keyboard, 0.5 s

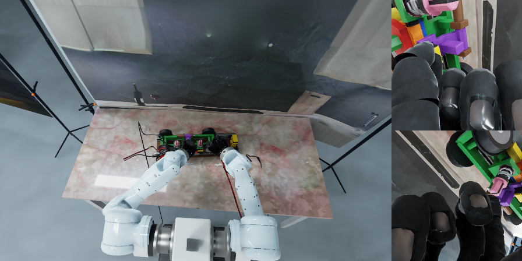R 92 1030 546, -21 96 18, 25 23 -94, 28, tips -31 -122 202, -7 -160 190, -6 -127 125, 12 -123 117, 18 -112 91. L -65 1090 575, -31 87 39, 77 0 63, 0, tips 7 140 202, 14 135 183, 4 121 123, 13 120 110, 29 119 94. Camera 1274, 0 84 54, 100 0 0

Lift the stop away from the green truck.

R> d34 f21 w9 k4 e1 j30 z3 L> a1 f6 w39 q1
